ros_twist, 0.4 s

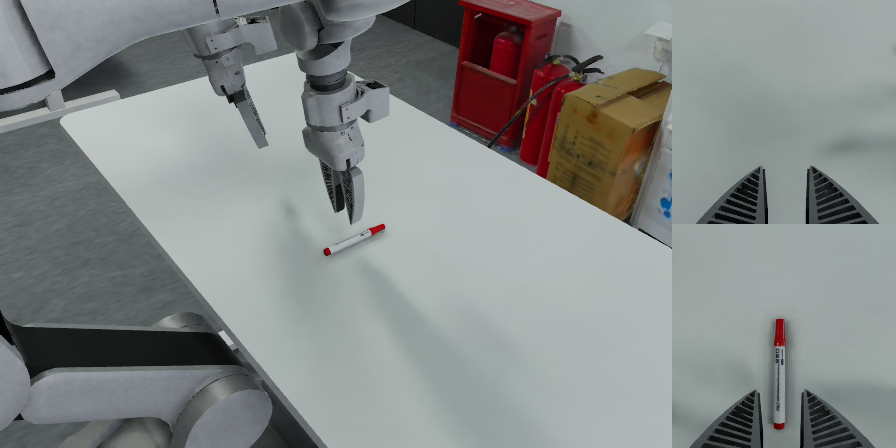R 503 -20 78, 14 0 -99, 1 -100 0, 34. L 484 225 114, 28 -13 -95, -42 -91 0, 34. Camera -31 -735 707, 47 65 -59, 81 -58 0

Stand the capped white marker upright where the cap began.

right_twist: {linear: {x: 0.067, y: -0.001, z: -0.038}, angular: {x: -0.02, y: 0.20, z: -0.03}}
right_gripper: {position: 0.035}
left_twist: {linear: {x: 0.000, y: 0.000, z: 0.000}, angular: {x: 0.00, y: 0.00, z: 0.00}}
left_gripper: {position: 0.035}
